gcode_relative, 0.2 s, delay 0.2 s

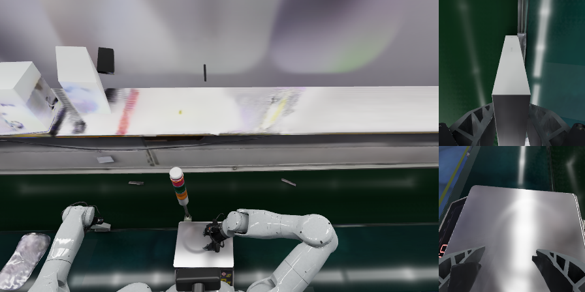R 286 2 158, -5 64 -76, 100 7 0, 58. L 394 618 138, 23 32 -92, -97 1 -24, 22. Camera -56 -52 1235, 67 -2 -74, -2 -100 1

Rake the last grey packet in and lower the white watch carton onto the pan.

T1 G91 G1 X0.0 Y0.0 Z0.0 A0.0 B0.0 C0.0 S56.6
T2 G91 G1 X-10.7 Y-0.3 Z0.6 A-0.1 B-0.1 C-0.1 S0.0
